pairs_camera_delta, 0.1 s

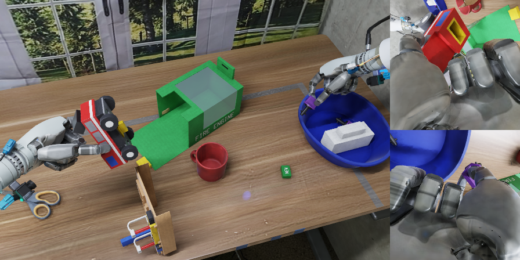R 332 -76 945, -31 85 42, -2 44 -90, 5, tips -50 -154 229, -49 -168 230, -23 -143 136, -2 -144 133, 17 -151 126. L -175 26 670, 91 27 32, -19 -43 88, 46, tips -80 138 220, -88 205 222, -45 148 126, -24 150 123, -4 157 116. Camera 852, 0 -61 -79

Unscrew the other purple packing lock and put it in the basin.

R: position x=+24 y=+4 z=+15 rotation rx=+0.2 ry=+3.5 rz=-1.5 grip=-5 thumb thumb_x=-1 thumb_y=+1 thumb_z=+0 index index_x=+0 index_y=+0 index_z=+0 | L: position x=+0 y=+0 z=+0 grip=-41 thumb thumb_x=+0 thumb_y=+0 thumb_z=+0 index index_x=+0 index_y=+0 index_z=+0 ring ring_x=+0 ring_y=+0 ring_z=+0
